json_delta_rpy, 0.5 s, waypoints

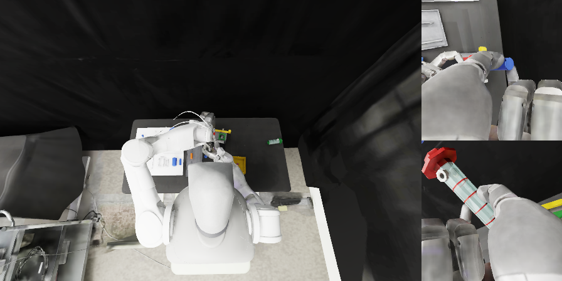R 522 13 195, 93 10 36, 3 -98 20, 21, tips -39 -81 196, -38 -109 196, -19 -77 100, 0 -79 94, 19 -84 81. L 553 40 325, 56 48 -67, 66 -75 2, 12, tips -38 88 192, -38 107 194, -17 76 101, 2 78 95, 22 81 85. Camera 48 -4 1268, 37 0 -93, -1 -100 -1

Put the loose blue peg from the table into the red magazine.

{"right": {"position": {"x": -0.1, "y": 0.1, "z": -0.4}, "grip": 0.00, "thumb": {"thumb_x": -0.1, "thumb_y": 0.3, "thumb_z": 0.2}, "index": {"index_x": 0.1, "index_y": 0.3, "index_z": -0.1}}, "left": {"position": {"x": -1.9, "y": -1.1, "z": -8.1}, "rotation": {"roll": 0.0, "pitch": -0.5, "yaw": 0.5}, "grip": 0.00, "thumb": {"thumb_x": 0.0, "thumb_y": -0.1, "thumb_z": 0.1}}}
